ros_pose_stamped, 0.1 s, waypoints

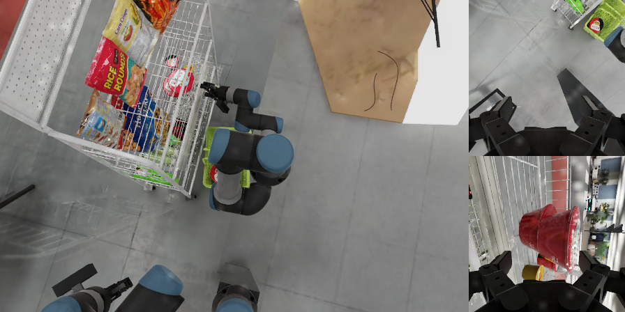R 387 -614 -398, 92 -8 -38, 38 -4 92, 85. L 330 246 296, 0 0 -100, -68 -74 0, 85. Camera 61 18 1297, 5 -20 -98, -97 -25 0
right_pose: {position: {x: 0.3866, y: -0.6137, z: -0.3977}, orientation: {x: 0.615, y: 0.558, z: 0.376, w: 0.410}}
right_gripper: {position: 0.0847}
left_pose: {position: {x: 0.3302, y: 0.2457, z: 0.2960}, orientation: {x: 0.932, y: -0.363, z: 0.000, w: 0.001}}
left_gripper: {position: 0.0850}

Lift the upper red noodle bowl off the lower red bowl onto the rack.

right_pose: {position: {x: 0.4209, y: -0.6256, z: -0.4075}, orientation: {x: 0.617, y: 0.558, z: 0.377, w: 0.408}}
right_gripper: {position: 0.0846}
left_pose: {position: {x: 0.3301, y: 0.2458, z: 0.2959}, orientation: {x: 0.932, y: -0.363, z: 0.000, w: 0.001}}
